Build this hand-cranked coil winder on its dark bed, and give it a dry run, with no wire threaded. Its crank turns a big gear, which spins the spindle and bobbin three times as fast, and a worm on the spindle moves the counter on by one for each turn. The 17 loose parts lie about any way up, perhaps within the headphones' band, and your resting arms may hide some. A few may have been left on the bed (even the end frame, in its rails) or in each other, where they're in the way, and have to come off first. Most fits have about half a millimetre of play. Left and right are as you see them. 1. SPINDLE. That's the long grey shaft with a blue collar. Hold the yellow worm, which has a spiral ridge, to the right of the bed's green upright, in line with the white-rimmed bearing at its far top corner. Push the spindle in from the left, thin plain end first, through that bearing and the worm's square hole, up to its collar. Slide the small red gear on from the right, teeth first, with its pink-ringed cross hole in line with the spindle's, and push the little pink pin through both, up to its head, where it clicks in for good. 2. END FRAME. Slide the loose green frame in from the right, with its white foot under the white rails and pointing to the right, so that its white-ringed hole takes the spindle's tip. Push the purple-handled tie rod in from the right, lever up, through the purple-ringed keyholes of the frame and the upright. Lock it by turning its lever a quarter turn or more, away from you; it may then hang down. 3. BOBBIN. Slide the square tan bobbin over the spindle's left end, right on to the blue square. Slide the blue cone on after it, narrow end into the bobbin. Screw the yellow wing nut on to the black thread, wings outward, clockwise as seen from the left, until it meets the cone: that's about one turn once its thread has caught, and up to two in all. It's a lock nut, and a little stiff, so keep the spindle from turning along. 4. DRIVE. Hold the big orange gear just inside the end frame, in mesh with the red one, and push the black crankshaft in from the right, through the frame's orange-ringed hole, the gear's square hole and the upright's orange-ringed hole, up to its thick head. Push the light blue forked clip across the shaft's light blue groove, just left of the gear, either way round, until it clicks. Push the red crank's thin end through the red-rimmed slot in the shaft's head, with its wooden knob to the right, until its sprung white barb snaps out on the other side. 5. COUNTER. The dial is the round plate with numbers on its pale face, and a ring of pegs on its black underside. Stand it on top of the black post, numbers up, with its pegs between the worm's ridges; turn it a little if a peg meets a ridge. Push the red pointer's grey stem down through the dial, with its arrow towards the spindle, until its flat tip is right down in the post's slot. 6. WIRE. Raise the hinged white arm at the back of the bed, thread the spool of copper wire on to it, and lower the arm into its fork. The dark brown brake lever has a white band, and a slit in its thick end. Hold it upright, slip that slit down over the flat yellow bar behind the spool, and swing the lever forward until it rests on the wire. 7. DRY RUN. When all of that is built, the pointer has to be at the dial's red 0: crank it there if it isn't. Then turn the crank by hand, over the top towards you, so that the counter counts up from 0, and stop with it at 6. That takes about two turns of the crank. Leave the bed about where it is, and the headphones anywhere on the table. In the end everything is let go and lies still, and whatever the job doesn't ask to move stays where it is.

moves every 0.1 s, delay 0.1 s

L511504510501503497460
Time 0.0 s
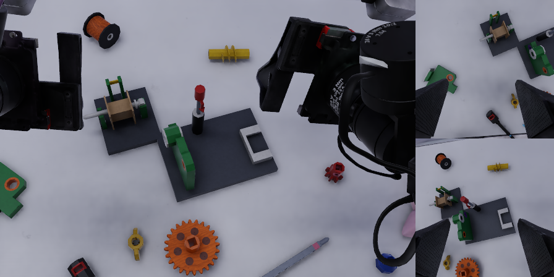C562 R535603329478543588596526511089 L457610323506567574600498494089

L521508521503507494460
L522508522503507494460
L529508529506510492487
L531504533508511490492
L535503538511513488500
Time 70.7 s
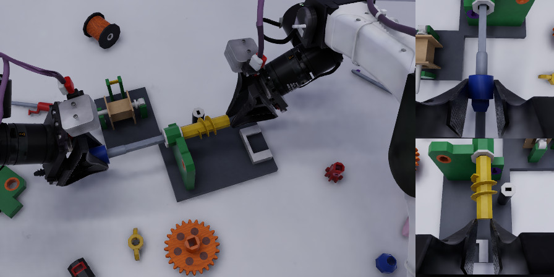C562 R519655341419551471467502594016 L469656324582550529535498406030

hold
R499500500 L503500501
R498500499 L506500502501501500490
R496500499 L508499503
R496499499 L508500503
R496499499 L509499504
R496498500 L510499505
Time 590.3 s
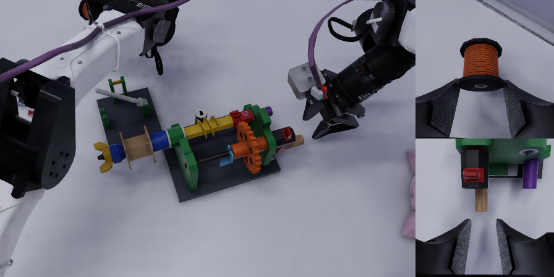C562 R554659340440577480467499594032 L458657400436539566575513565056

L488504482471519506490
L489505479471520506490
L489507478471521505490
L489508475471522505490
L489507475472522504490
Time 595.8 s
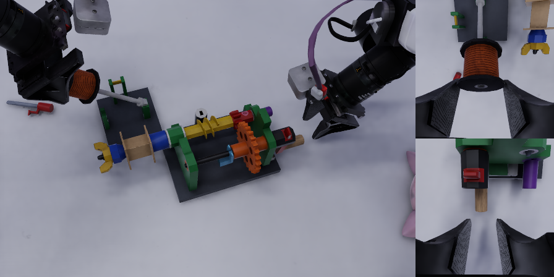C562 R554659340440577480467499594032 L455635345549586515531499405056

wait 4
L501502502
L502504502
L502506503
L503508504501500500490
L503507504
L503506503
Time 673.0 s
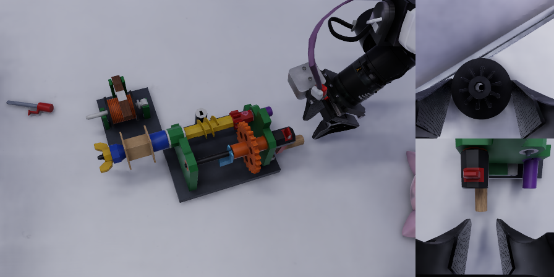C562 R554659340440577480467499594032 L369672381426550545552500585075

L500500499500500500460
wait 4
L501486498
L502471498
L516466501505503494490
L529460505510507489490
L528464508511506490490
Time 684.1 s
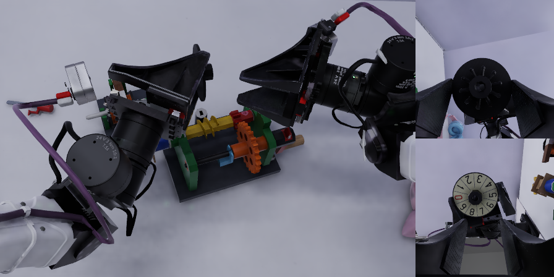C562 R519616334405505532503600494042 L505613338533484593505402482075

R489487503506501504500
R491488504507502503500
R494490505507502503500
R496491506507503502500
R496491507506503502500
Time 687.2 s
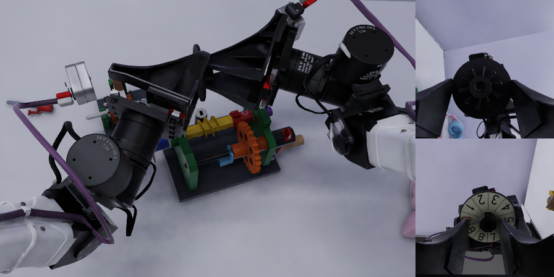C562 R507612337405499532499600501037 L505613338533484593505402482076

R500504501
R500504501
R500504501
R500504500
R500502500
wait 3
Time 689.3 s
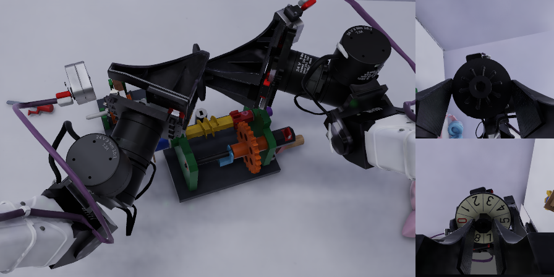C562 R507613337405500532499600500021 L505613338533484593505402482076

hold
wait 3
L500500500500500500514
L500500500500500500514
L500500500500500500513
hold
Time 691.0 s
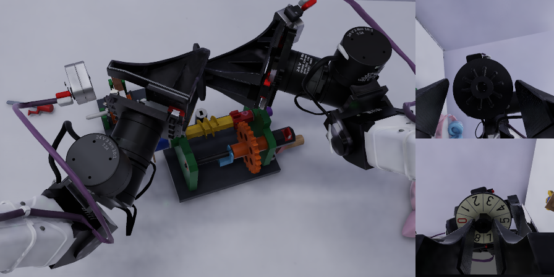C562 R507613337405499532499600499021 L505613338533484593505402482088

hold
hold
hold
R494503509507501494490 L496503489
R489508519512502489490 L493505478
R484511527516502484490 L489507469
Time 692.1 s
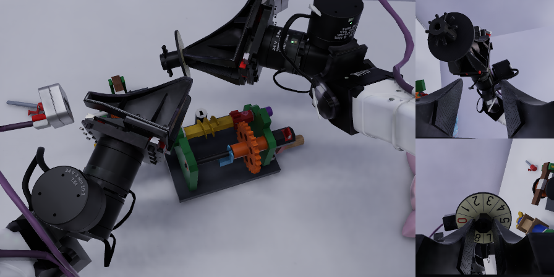C562 R501618348408514536523595521021 L498606326534482592501402480048

R489526518517495476490 L481519520482493524484
R490525515517494476490 L487539536477492529494
R492523512516492477490 L491554544474494530500
R493521509515491477490 L493561544473495529500
R495517506512492482490 L495557533477498524500
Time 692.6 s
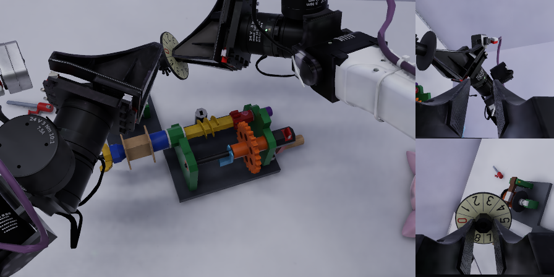C562 R498625354412532536545579540021 L490601334526499597517402494030

R497516504511492483490 L493553529478498521500
R498515503511491484490 L490549528479498518500
R497513504510491485490 L489542529481497516500
R497511503510490485490 L484543530480497515500
R497511501510489485490 L481546528479497515500
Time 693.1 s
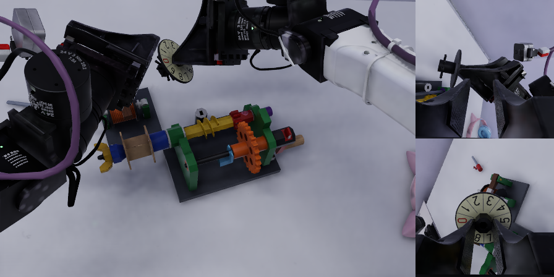C562 R498630356417545533556563554021 L487613346520524595535408516030

R498510500509490486490 L481543525480497514500
R499510500509489486490 L478545524479497513500
R500510499509488485490 L476547522478497512500
R499509499508488486490 L476544519479497511500
R500509498508487486490 L472545517478497510500
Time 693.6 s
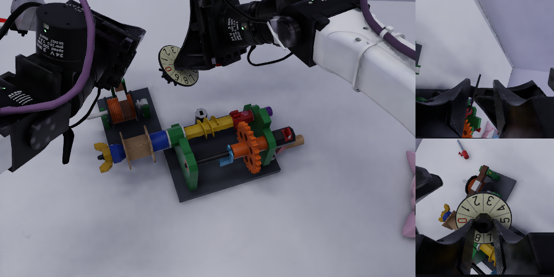C562 R498633356422556529558546567021 L480623357512545589543417536030

R501509496508486486490 L470546515477497509500
R501508496507487487490 L471543512478498508500
R502508495507486487490 L468545511477497508500
R502508494507485486490 L467546507475497507500
R502507494506486488490 L470542504477497506500
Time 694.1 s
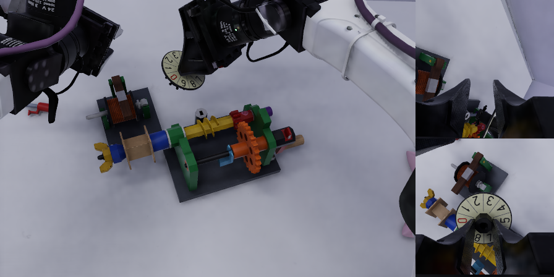C562 R500635355428565524554530579021 L469633365504563577544430555030

R503507493506485487490 L466543502476497505500
R504507491506483487490 L464545498474496504500
R503505493505485489490 L468541496477497503500
R504505491505483488490 L465543494475496502500
R505506490504483487490 L463544489474496501500
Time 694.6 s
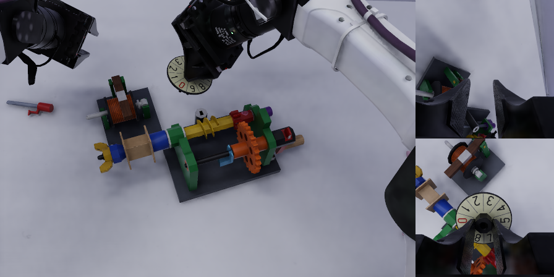C562 R502636353435574519543515589021 L457642370499579562541444572030

R504505491503484489490 L469538489476497501500
R505505489503483489490 L466539486475496500500
R507505487503481488490 L465540482473496499500
R505504489502484490490 L471535483477497499500
R505503488502483489490 L467537479475496497500
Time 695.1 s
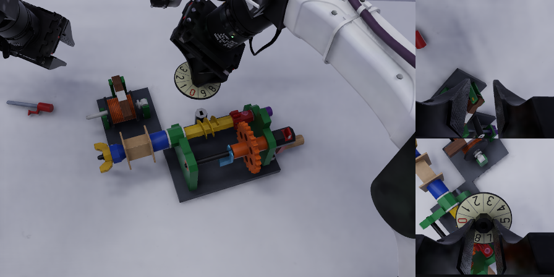C562 R504636351443581513527504596021 L445650371497590543534460585030

R506504486502482489490 L466538474473495496500
R505504487501484491490 L473531476477497496500
R504505490499489494490 L473531475477496495500
R501504493498494496490 L478529471477497495500
R499504496498497498490 L480525474478497495500
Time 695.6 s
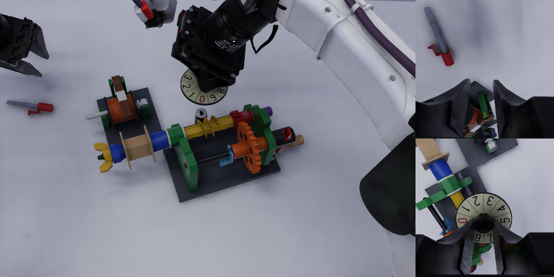C562 R507636347450586507511499599021 L433657368500597525525476594030

R498503497498498499490 L483524475481497496500
R496503497 L486522474482498496500
R496502497 L489520474483498496500
R496501498 L491518478484499496500
R498500498 L491518479485499496500
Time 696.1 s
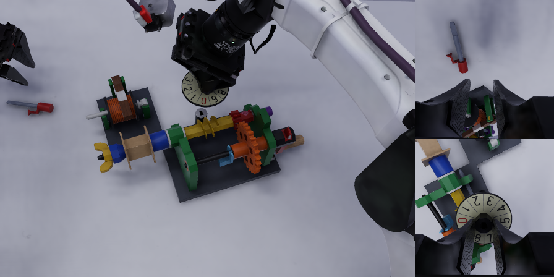C562 R507637347452587505509499600021 L427660366504599514519486597030

R499499499 L491518478486499497500
L492518478486499497500
L492517478486499497500
L494516481487500497500
L496516482488501498500
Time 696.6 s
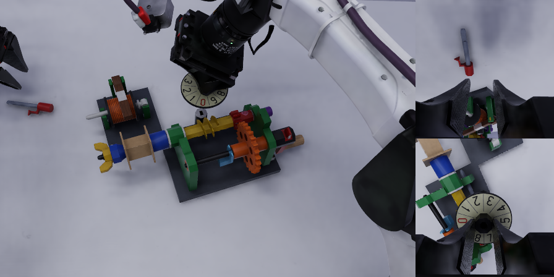C562 R507637347452588505509500600021 L424662364506599508515491598030

L498515482489501499500
L500514483490501499500
L500513484491501499500
L500513484491501499500
L500512485492501499500
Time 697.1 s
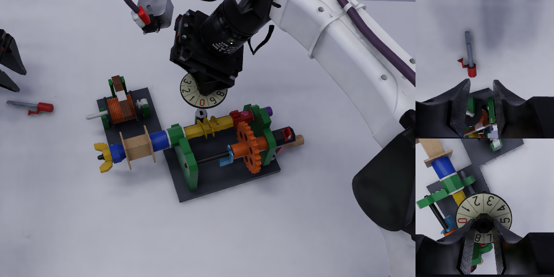C562 R506637347451587504509500600021 L423663363507600505515494599030

L499510488493501499500
L498505492496500500500
L499502496
hold
hold
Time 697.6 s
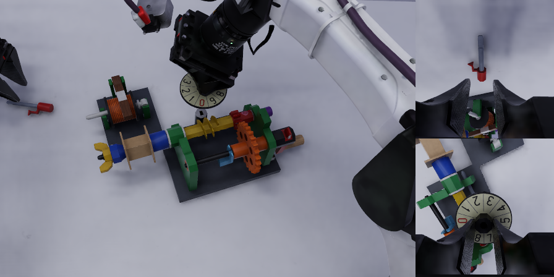C562 R506637347451587504509500600021 L423666360508600498516501599030

hold
R500502500
R500505500
R500508500
R500508500
R499506501
R499503501
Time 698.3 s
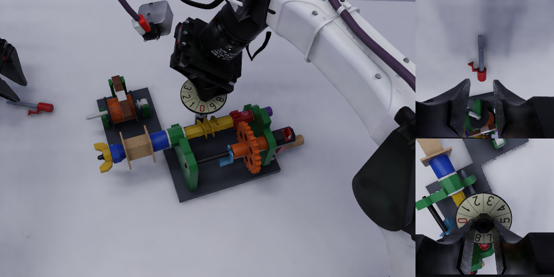C562 R506641346452588502509502600021 L423666360508600498516501599030

R499501502503500502490
R499499501503500502490
R499497502503500502490
R499496502503500502490
R499496501503500502490
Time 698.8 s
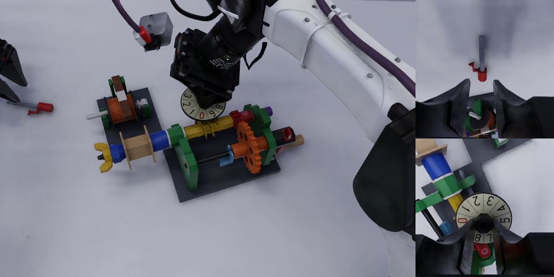C562 R506646346453588501509503600021 L423666359509600498516501599030

R499498500503500502490 L499498501
R499495500503500502490
R499492501503500502490
R499492501503500502490
R500492500
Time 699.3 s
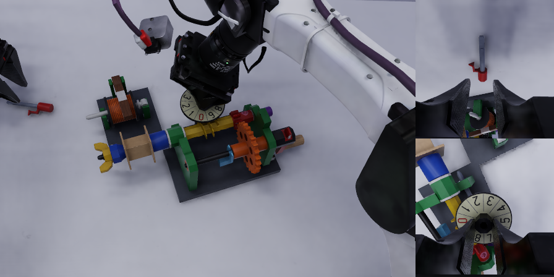C562 R506648346452588502509502600021 L423666359509600497516501599030

R500492499
R500492499
R500492500
R500493500
R500496500
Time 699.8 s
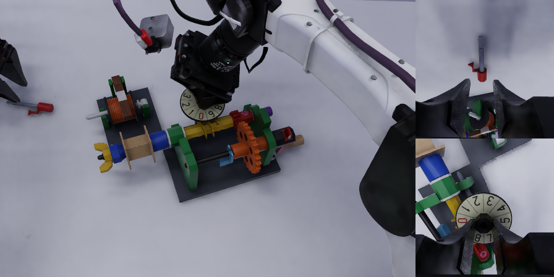C562 R506647346451587504509501600021 L423666359509600498516501599030

hold
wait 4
R500503500
R500504500
R500505500
R500505500
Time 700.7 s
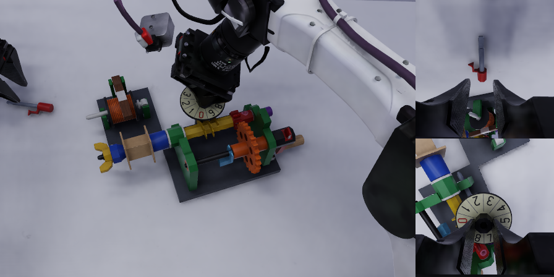C562 R506646346451587504509500600021 L423666359509600498516501599030

R499505500
R499504500
R499503501
R499503501
R499503500
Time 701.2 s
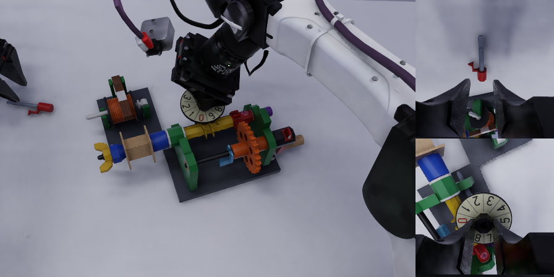C562 R506648346451587504509500600021 L423666360508600498516501599030

R500502500
R500502500
R499502500
R499502500
R499503500
R500502500
R500502500
R500500500
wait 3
R500500500500500500514
R500500500500500500513
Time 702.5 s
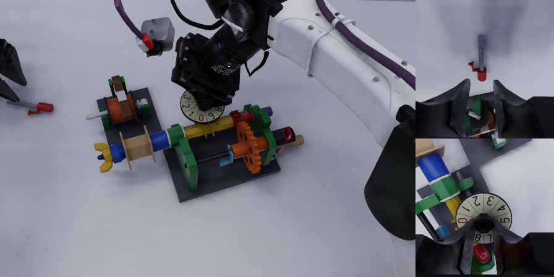C562 R506648346451587504509500600021 L423665360508600498516501599030

R500500500500500500512
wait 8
R504494499
R507489499
R509485499
R509484499
R508481499
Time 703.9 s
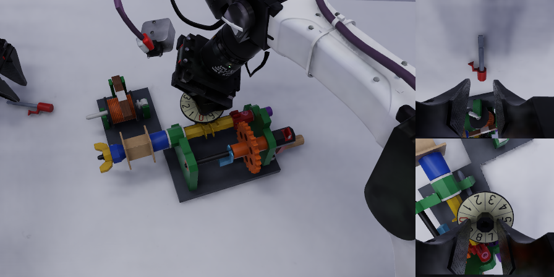C562 R507648345451587503508501600033 L423665360508600498516501599030

R508478501
R509476502
R509474503503500502500
R510475503503500502500
R509477503
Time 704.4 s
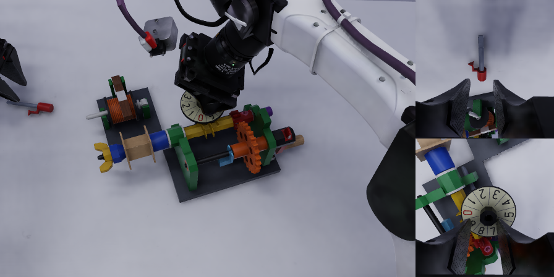C562 R508646344452588502508502600033 L423665360508600498516501599030

R507479503
R506482503
R505484503
R504485504
R504485504
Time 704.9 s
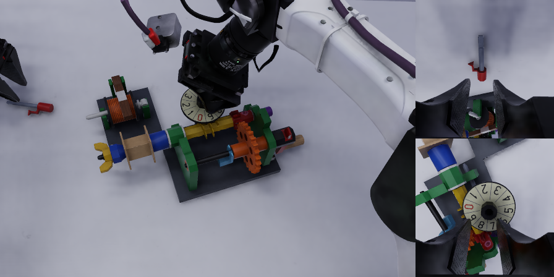C562 R509644344452587502508502600033 L423665360508600498516501599030

R504484504
R504486504
R503490502
R501496500
hold
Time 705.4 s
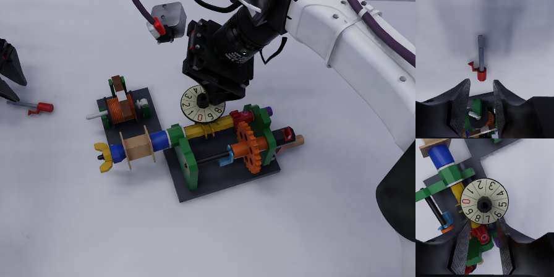C562 R510640346450586505508499600033 L423665360508600498516501599030

R499504499
R499504500
R499503500
R499503500
R499503500
R499503500
R499503500
R499503500
R499503500
R499503500
R499503500
R500503500
R500503500
R500503500
R500503500
R500503501 L500509500499501500494
R500503500 L500516500499501500494
R500502500 L500517500499501500495
R500502500 L500520501
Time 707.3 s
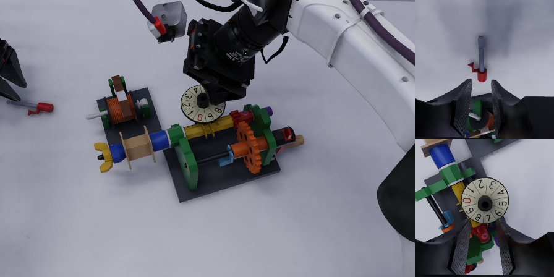C562 R510640345450586505508499600033 L423667359508600498516501599025

R500502501 L500520502
R500502500 L500521502
R500502500 L500521501499502500500
R500502500 L500520501
R500502500 L500520501
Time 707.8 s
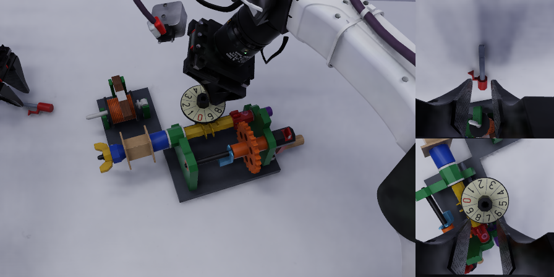C562 R510640345450586505508499600033 L423670359508600498516500599024

R500502500 L500522500
R500502500 L500521499497501500500
L500519499497501500500
L500518499497502500500
L500518498497501500500
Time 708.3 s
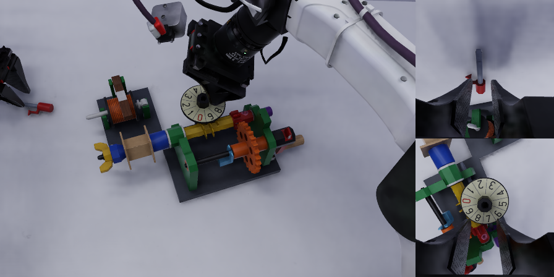C562 R510640345450586505508499600033 L423671360508600500516499599024

L500518498497501500500
L500518498497501500500
L500516497497501500500
L500512497497501500500
L500505498
hold
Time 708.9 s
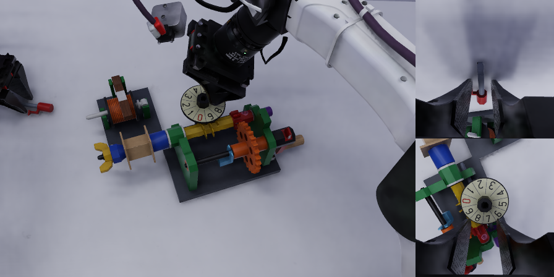C562 R510640346450586505508499600033 L423676359508600497516502599024

L500497501
L500497501
L500497501500501500476
L500497501500501500476
L500497501500500500486
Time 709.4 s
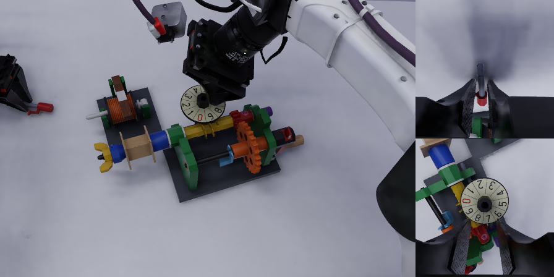C562 R510640346450586505508499600033 L423677359508600497517502599011

L500497501500500500494
L500497501500500500494
L500497501500500500494
L500497500
L500498500
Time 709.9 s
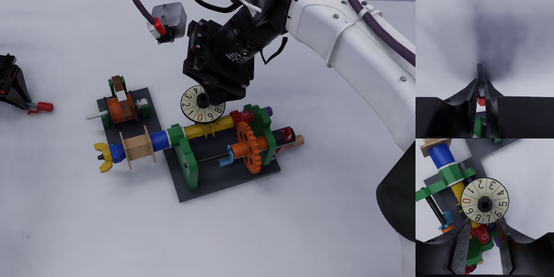C562 R510640345450587505508499600033 L423676359508600497517502599007

hold
hold
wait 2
R495499496502507503505 L501484500
R491497492504514506505 L502469500502500500494
R492493493505514506500 L502470500
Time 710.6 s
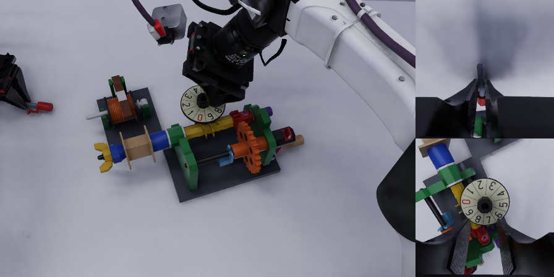C562 R511643344451587504510501599035 L423675359508600496517503599007

R487476496510515509500 L512465499506499499494
R484465501514516512500 L522459499509498498494
R487470498513517513500 L530451500513498498494
R488474496512518513500 L537447501517497497494
R487476498512518514500 L539449502520496496494
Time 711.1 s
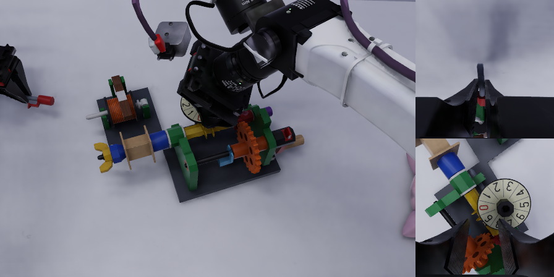C562 R509644338446583514526501596037 L427666358507600499518499598007

R488476498511518514500 L540455501520495494494
R489476503510514512500 L530466504517495494494
R489474504510514513500 L530467503517495493494
R489475503510514515500 L531467501518495492494
R490479497509515516500 L536465495519495491494
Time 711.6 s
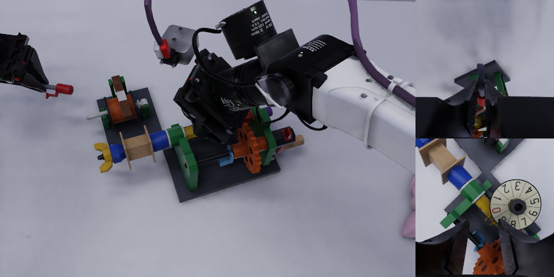C562 R506644334441576527541500591037 L438654355511598515516484597007

R490476500509512514500 L531465498517496492494
R487472503509513515500 L532463498519496491494
R487471504509513516500 L532465496519496489494
R488475500508514517500 L535468488518497488494
R490476501507512515500 L531470492516498489494
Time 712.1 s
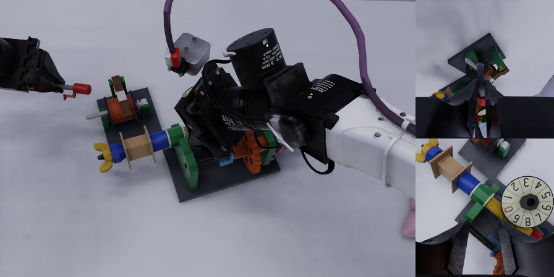C562 R504644330436568536552504585037 L449646349516594529513469594007

R488473503507512517500 L530467493518498488494
R487471504507512518500 L530469489518498487494
R488472501507513519500 L534471481518498485494
R489472502507511516500 L529472486516499487494
R488469503507511518500 L529470486517500485494
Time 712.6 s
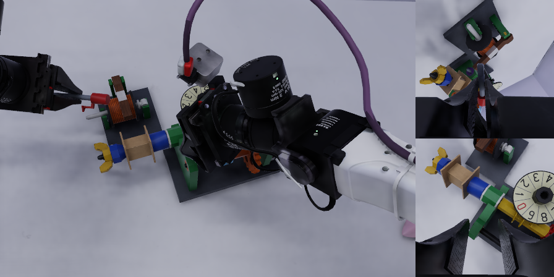C562 R502644326432559543560512579037 L459639340525588541509456589007

R487467504506511520500 L528472485517500484494
R487468501506512522500 L531476475517501483494
R489469502506510518500 L526477482515501485494
R487465502505510522500 L525474483516501484494
R485460501505512526500 L524475483516501483494
